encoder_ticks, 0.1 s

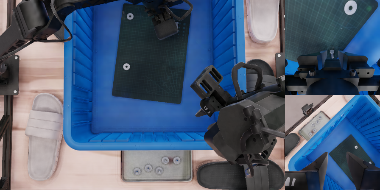R joints 22 98 123 -87 1 -24, -133 -118 342, -16 44 -88, 72 67 20, 31. L joints 21 146 126 -58 0 0, 190 -47 25, 7 -21 -97, 94 35 -1, 28. Camera -118 -7 861, 6 2 -100, 0 -100 -2
2300,3159,3448,1058,2058,1779,31,2283,3704,3479,1393,2053,2052,28

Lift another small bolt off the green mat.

2300,3159,3448,1058,2058,1779,32,2283,3706,3468,1406,2052,2051,0
